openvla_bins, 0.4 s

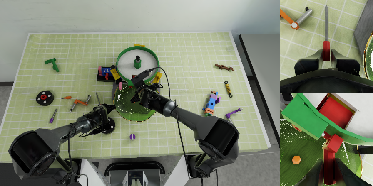R 12 -9 822, -9 -13 99, 85 -53 1, 14. L -199 84 858, -20 -4 98, 93 -33 18, 14. Camera 868, 3 -41 -91

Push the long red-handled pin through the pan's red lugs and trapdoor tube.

127 127 123 128 128 128 0 128 128 128 128 128 128 0
